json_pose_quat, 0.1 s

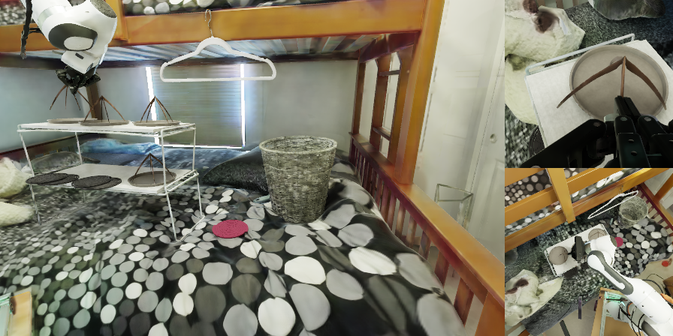R 631 -315 579, 75 27 -60, 28 -96 -7, 3. Camera -498 -238 587, 77 -56 -31, -60 -80 -2
{"arm": {"position": [0.631, -0.315, 0.579], "rotation": [0.095, -0.887, -0.113, -0.437], "gripper": 0.003}}

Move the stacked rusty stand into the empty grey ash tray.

{"arm": {"position": [0.660, -0.320, 0.566], "rotation": [0.086, -0.888, -0.110, -0.439], "gripper": 0.000}}
